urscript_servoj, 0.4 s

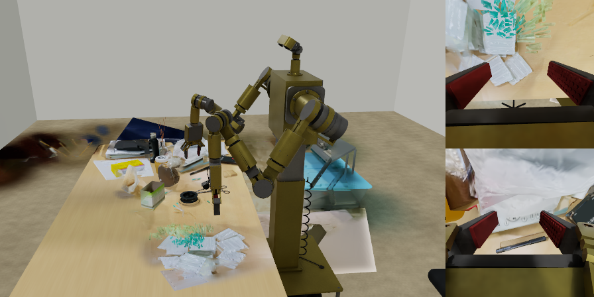R joints -53 95 -141 92 16 -126 -61, 475 -288 69, 7 -23 -97, -91 -41 3, 69. L joints -122 -85 108 -116 -25 144 -32, 406 426 117, -2 0 -100, -2 -100 0, 83. Camera 527 1774 862, -10 -93 -34, -99 11 0
servoj([-0.9244, 1.6572, -2.4562, 1.6035, 0.2733, -2.2078, -1.0704]) # right
rq_move(43) # right
servoj([-2.1207, -1.4768, 1.8870, -2.0269, -0.4290, 2.5062, -0.5565]) # left
rq_move(0) # left

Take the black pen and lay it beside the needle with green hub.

servoj([-0.9202, 1.6020, -2.4847, 1.6659, 0.3704, -2.1722, -1.3759]) # right
rq_move(37) # right
servoj([-2.1198, -1.4713, 1.8820, -2.0287, -0.4307, 2.5053, -0.5522]) # left
